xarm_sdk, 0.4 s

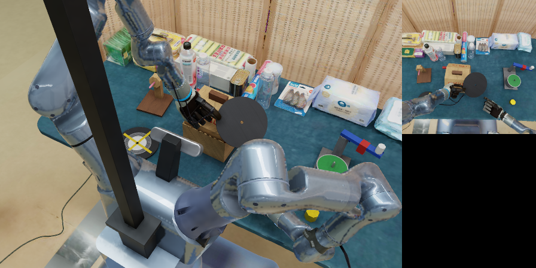R 289 -130 135, 66 48 58, 47 34 -81, 31, tips -18 96 117, -36 120 140, -40 79 99, -55 78 85, -68 79 71. L 338 0 214, 15 -94 -30, 48 33 -81, 5, tips -8 100 108, 11 107 141, 17 79 86, 33 80 75, 51 81 70. Camera -310 -278 963, 58 31 -76, 47 -88 0
right.set_servo_cartesian([288.7, -130.2, 134.9, -54.6, -0.2, -53.7])
right.set_gripper_position(250)
right.move_thumb(-18.0, 95.8, 117.3)
right.move_index(-35.6, 120.1, 140.3)
right.move_middle(-39.8, 78.6, 98.6)
right.move_ring(-54.6, 77.7, 84.6)
right.move_little(-68.2, 79.1, 70.6)
left.set_servo_cartesian([338.5, -0.2, 214.2, -110.0, 30.1, 178.5])
left.set_gripper_position(42)
left.move_thumb(-7.8, 100.5, 107.6)
left.move_index(11.0, 107.4, 141.5)
left.move_middle(16.7, 79.3, 86.5)
left.move_ring(32.8, 80.2, 75.1)
left.move_little(51.2, 80.8, 70.4)

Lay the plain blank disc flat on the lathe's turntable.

right.set_servo_cartesian([288.9, -129.9, 135.5, -54.4, -0.2, -53.7])
right.set_gripper_position(240)
right.move_thumb(-17.7, 96.3, 116.4)
right.move_index(-35.6, 119.9, 140.2)
right.move_middle(-39.7, 78.5, 98.5)
left.set_servo_cartesian([335.9, -22.2, 211.2, -110.7, 30.1, 178.6])
left.set_gripper_position(0)
left.move_index(11.0, 107.3, 141.4)
